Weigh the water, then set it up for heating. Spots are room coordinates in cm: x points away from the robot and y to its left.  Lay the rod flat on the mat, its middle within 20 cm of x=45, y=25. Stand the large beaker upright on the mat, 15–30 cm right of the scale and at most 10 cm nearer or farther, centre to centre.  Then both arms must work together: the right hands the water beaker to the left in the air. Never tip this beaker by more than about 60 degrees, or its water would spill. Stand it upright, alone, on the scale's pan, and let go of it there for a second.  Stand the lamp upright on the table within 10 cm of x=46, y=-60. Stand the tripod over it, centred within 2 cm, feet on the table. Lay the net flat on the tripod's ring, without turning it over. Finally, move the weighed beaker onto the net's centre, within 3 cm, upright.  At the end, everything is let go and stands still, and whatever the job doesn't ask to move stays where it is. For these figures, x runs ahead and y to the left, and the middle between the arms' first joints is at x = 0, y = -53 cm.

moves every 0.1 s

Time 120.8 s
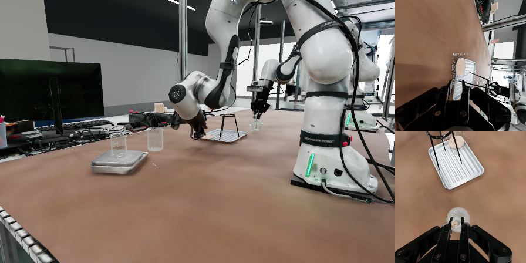C512 R594557609474595481446502584024e705427624 L513560532529554579518416551030e554424453

R495501498500498503490 L490509512502498500500
R495499498500498504490 L490505511502498500500
R495497498500498504490 L491504510502498500500
R495497498500497503490 L491504510502498500500
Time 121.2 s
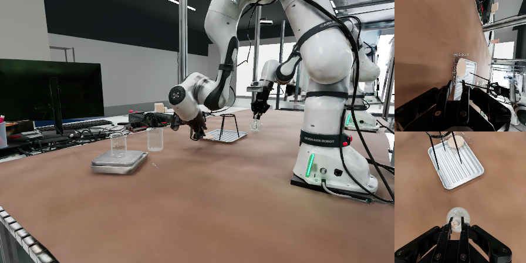C512 R594557609473595481446502584024e705427624 L513561532529554579518416551030e553425453

R496498498500497503490 L492504510502498500500
R497499499500498502490 L493504509
R498499500 L495504506
L497503503
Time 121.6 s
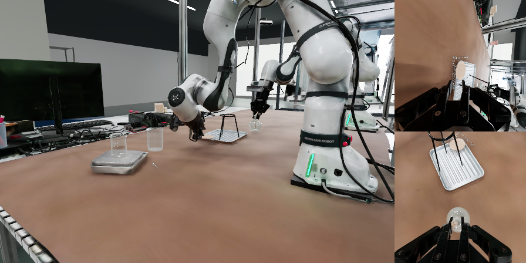C512 R593557609472594480444501583024e704427625 L511562535528553580517415550030e551427454

L498501500
hold
L500498499
L500497498
L500497498
L500497498
L500497498
L501497499
L501497499
L501497499
L502497499
L502497499
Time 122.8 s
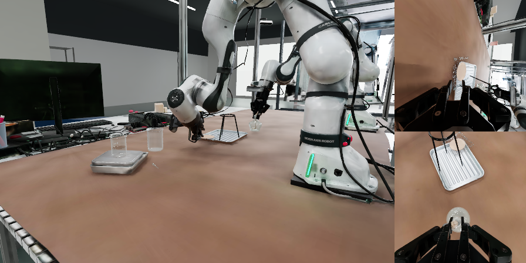C512 R593557609472594480444501583024e704427625 L510563535528553580517415550030e551427455

L502497499
L502498499
L502498499
L502499499
L503499499
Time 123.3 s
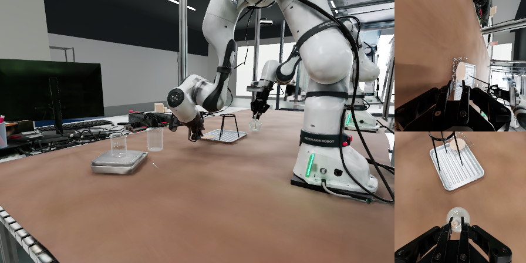C512 R593557609472594480444501583024e704427625 L510562535528553580517415550030e551427454

L503500499
L502500499
hold
hold
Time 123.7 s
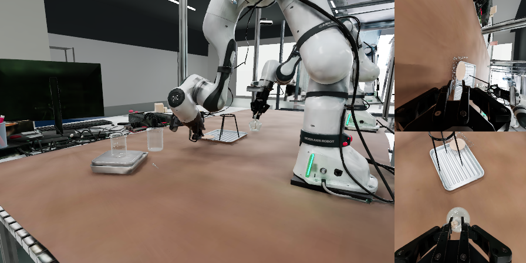C512 R593557609472594480444501583024e704427625 L511562535528553580517415550030e551427454

hold
hold
R500500500500500500524
R500500500500500500524
R500500500500500500524
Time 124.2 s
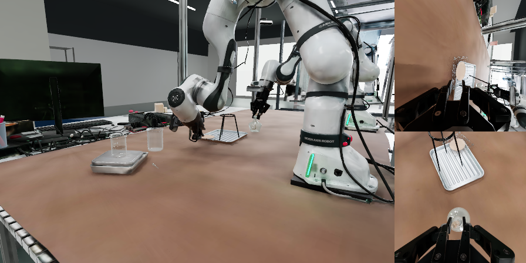C512 R593557609472594481444500583038e704427625 L511562535528553580517415550030e551427454

R500500500500500500516
hold
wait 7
R503491502
R506482503
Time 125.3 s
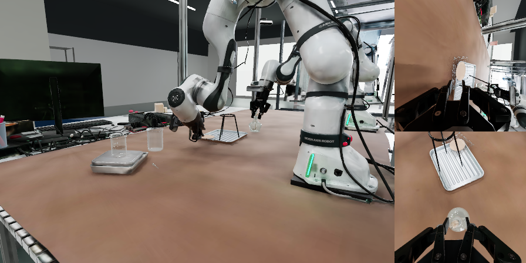C512 R593556609472594481444500583048e705426625 L511562535528553580517415550030e551427454

R509463503
R513446502
R499447482498501503500
R484454462496502506500
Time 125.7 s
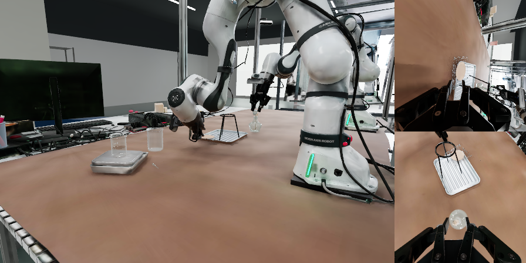C512 R591544607468593479444500583048e710423626 L511562535528553580517415550030e551427454

R470470445494503508500
R458484435494503509500
R448491432494504510500
R440495432493505511500
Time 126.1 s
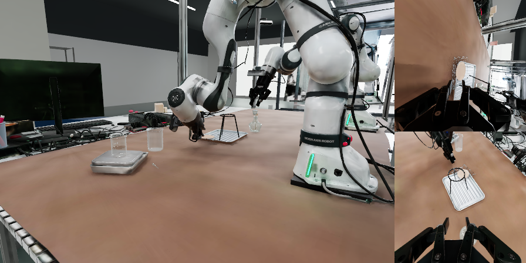C512 R583535589459588475446499584048e710423622 L511562535528553580517415550030e551427454

R438498436493505510500
R439499439493505510500
R443498445493504509500
R447497449493504508500
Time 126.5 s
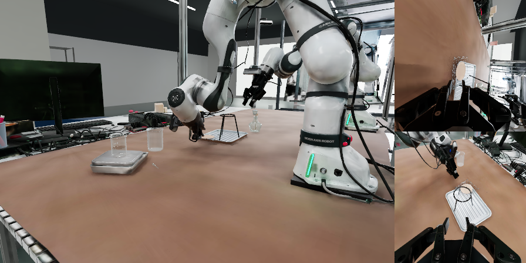C512 R570533572450582471448499586048e703432616 L511562535528553580517415550030e551427454

R452501456494504507482 L501508503
R455505462494503506482 L503516507
R461511470496503505483 L504523510
R465516477497502503500 L505530513500501500500
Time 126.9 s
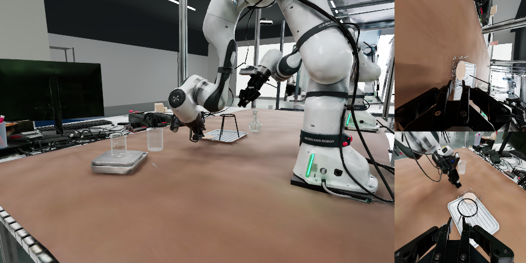C512 R561534561446578469450500586030e697440611 L512563535528553580517415550030e551428455

R471516484498502502500 L504531512
R475514489 L500529512
R481509493 L497523511
R485505496 L495517509
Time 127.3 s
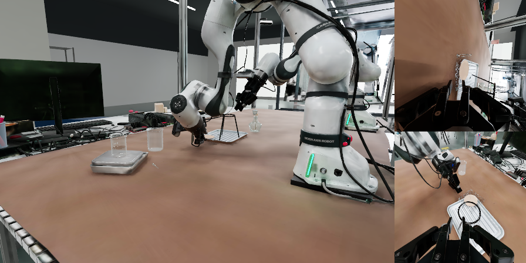C512 R556537558445577468450500587030e694445609 L514568537529553580517415550030e548430457

R488502497 L495513508
R490501498 L496511507
R491502499 L497511507
R492503499 L497511506
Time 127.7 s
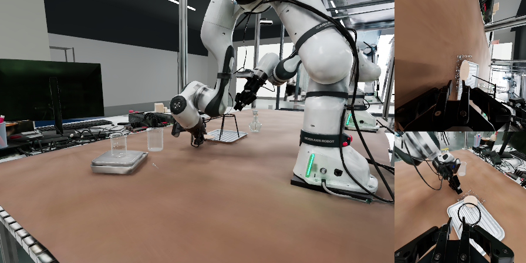C512 R555537558444577468451500587030e693446609 L513569537529553580517415550030e548431457

R493503500 L498511506
R494503500 L498509504
R496502500 L498506503
R498501500 L498502501
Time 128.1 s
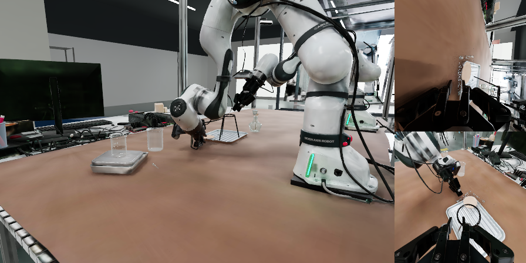C512 R553538558443576469451500587030e692448609 L513572539529553580517415550030e546433459

L499499499
L499497498
R502499501 L500497498
R502499501 L500497498
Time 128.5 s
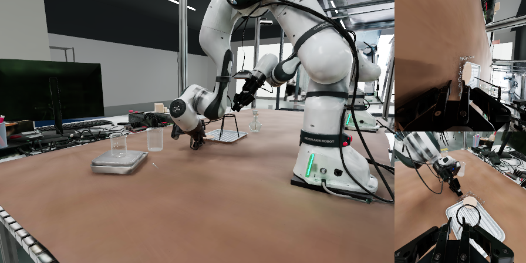C512 R553538558444576469451500587030e692449609 L512572539529553580517415550030e546434459

R503499500 L501497498
R503499500 L501497498
R503499500 L501497498
R503499500 L501497498
R503499500 L501497498
R503499500 L502497499
R503499500 L502497499
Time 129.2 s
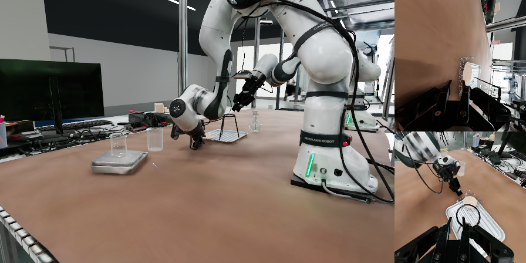C512 R553538558444576469451500587030e692449609 L512572539529553580517415550030e546434459

R502499500 L503497500
R502499500 L503497500
R502500501 L503497500
R502500501 L503498499
R502501501 L503499499
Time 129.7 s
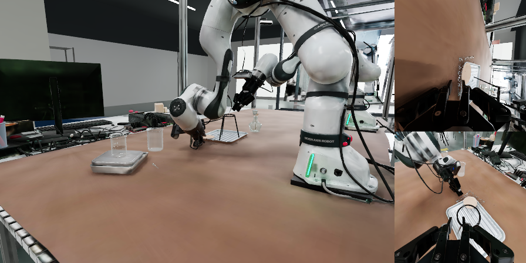C512 R553538558444576468451500587030e692448609 L512571539529553580518415550030e546433459

R502501501 L502499499
R502501501
hold
hold
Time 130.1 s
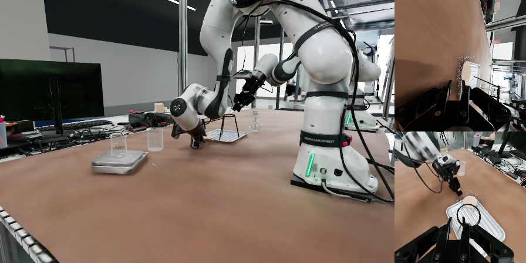C512 R554538558444577469451500587030e692448609 L513571538529553580518415550030e547433459

hold
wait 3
R494508496 L501501505
R489515493 L503501509
R483522490 L504502514
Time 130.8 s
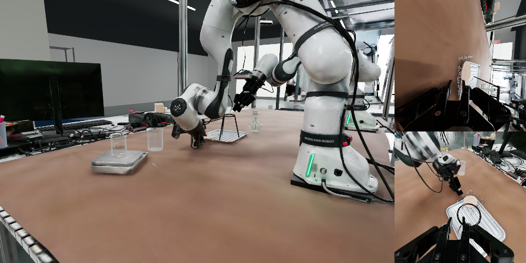C512 R554539558445577469451500587030e692449609 L513571539529553580518415550030e547433459

R478528487 L505502517
R475526486 L504503517
R475522487 L502505516
R479515490 L499506512
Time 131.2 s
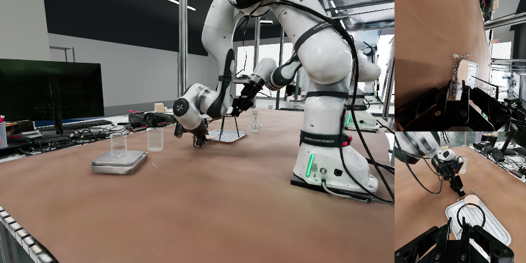C512 R551545556445577469450500587030e689454608 L516570543530552580517415549030e548433460

R483510492 L496506509
R486506494 L494506506
R488503495 L493506505
R489503496 L493506505
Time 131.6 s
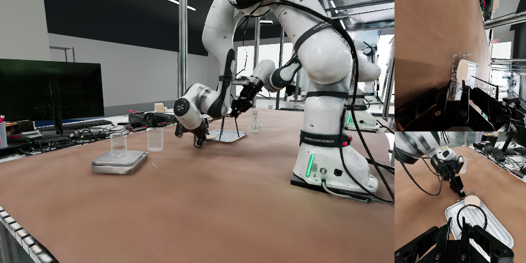C512 R550546555445577468450500587030e688457607 L516571543530552580517415549030e548433460

R489503496 L493506505
R489502497 L494506505
R490500497 L496506505
R493497497 L498506503
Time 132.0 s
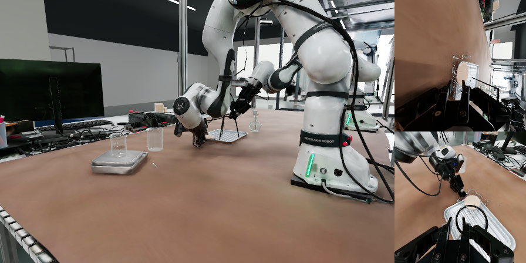C512 R548548555445577469451500587030e687460607 L515571544529553580518415550030e548433461

R496495497 L499506502
R499495497 L499505501
R501496498 L499503500
R502498499
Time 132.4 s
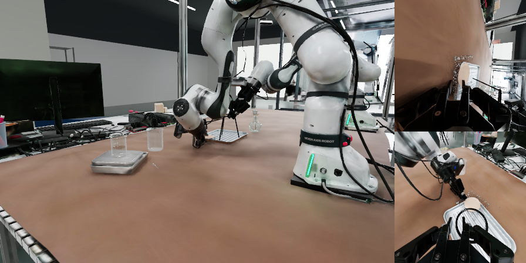C512 R547547554444576468451500587030e687461606 L515572545529553580518415550030e547434461

R503500500
R503500501
R503500502
R503500502
R503500502
R503500501
R503500501
R503500501
R503500501
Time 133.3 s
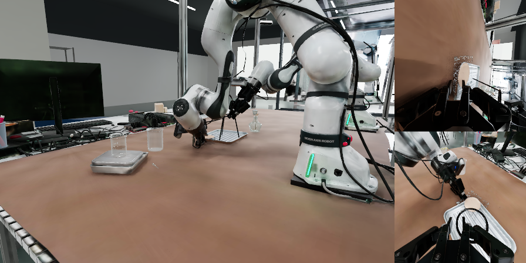C512 R547547554444576469451500587030e687461606 L515572545529553580517415550030e547434461

R502500501
R502499501
R501498500
R501498500
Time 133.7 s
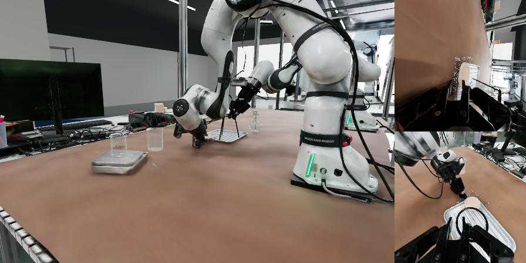C512 R547547554444577469451500587030e687460606 L515572545529553580517415550030e547434461

hold
hold
hold
hold
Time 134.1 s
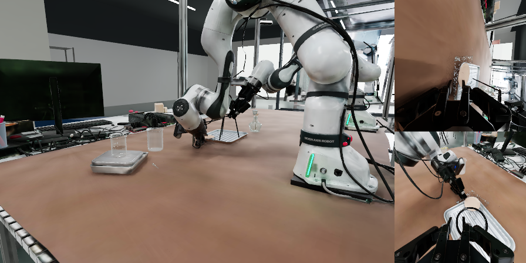C512 R547547554444577469451500587030e687460606 L515572545529553580517415550030e547434461

hold
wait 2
R499500500500500500470
R499500500500500500470
R499500500500500500471
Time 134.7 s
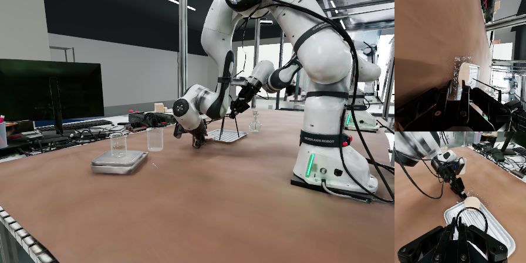C512 R547547554444577469451500587011e687460606 L515572545529553580517415550030e547434461

R499500500500500500487
R499500500500500500491
R499500500500500500491
R499500500500500500491
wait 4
R499491500
R499482500
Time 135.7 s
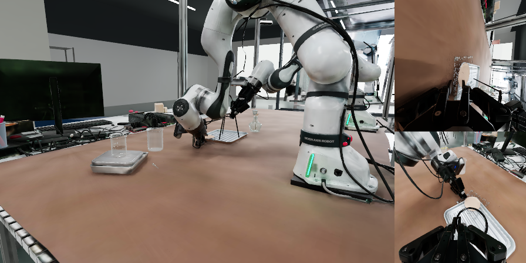C512 R548547554444577469451500587009e687459606 L515572545529553580517415550030e547434461

R500463500
R501446501
R514438513
R528437526
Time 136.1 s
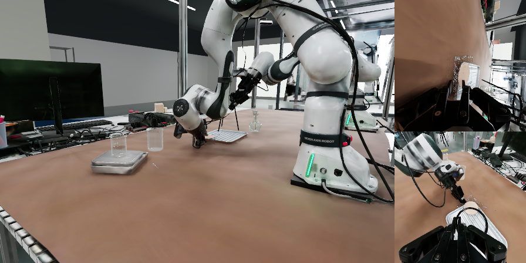C512 R547533554443576468452500587009e690453608 L515572545529553580517415550030e547434461

R547453543
R562469554
R571479561
R575484561
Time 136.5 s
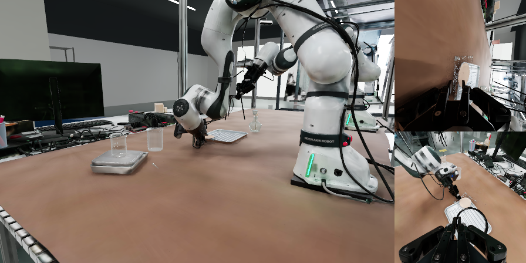C512 R558523568444577470453500588009e700435615 L515572545529553580517415550030e547434461

R577484560
R576482559
R574480558 L499498498500500501470
R573479559 L498496496500500501470
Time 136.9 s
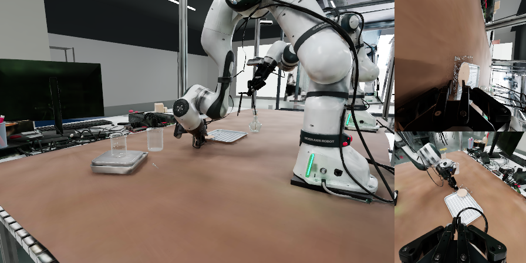C512 R577519585445577468452502588009e713421626 L515572545529553580517415550022e547434461

R568489556 L497493494500500501470
R563500553 L494489494500500501486
R545523537 L493487495500500501492
R528543523502499502491 L493486495500500501492
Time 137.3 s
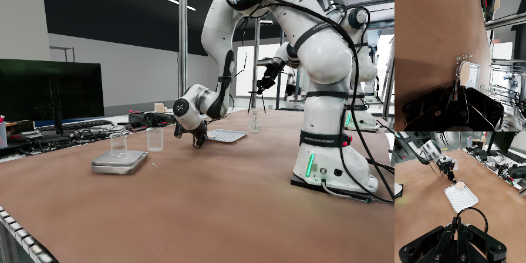C512 R594520599445577467451503587009e724414632 L515571544529553580518415550007e547434460

R512553511502500502491 L494479496502500500493
R502557504 L495472498504499499493
R495553503 L495463498507499498493
R489547502 L495458499508499497494
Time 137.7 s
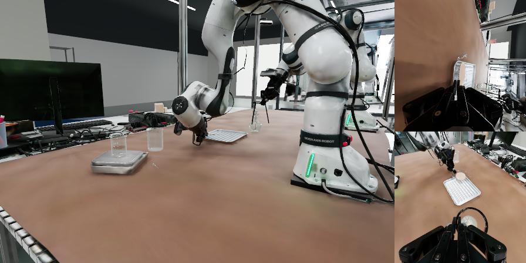C512 R599536600446578468451502587009e718417632 L515566544530549582517413546004e548431458

R485536503 L495458498508499497495
R485529503 L495462498507499497500
R486521503 L495469498505499498500
R489515502 L496474500504499498500
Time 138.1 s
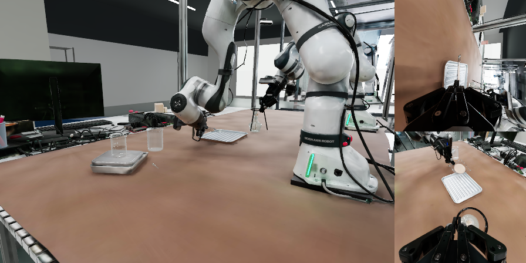C512 R598545600446577467450502587009e710421634 L515558543531542585515409539002e550428455

R491509502 L496480501
R492504502 L496485502
R493502503 L496487502
R494501503 L495488502
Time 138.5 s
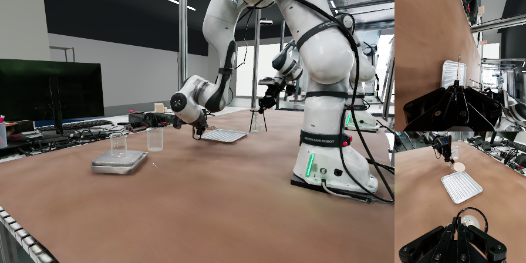C512 R597547600445577467450502587009e708423634 L515556543531541586515409538002e550428454

R495501503 L495489502
R496502503 L495489502
R496502502 L495490501
R497502501 L496492501
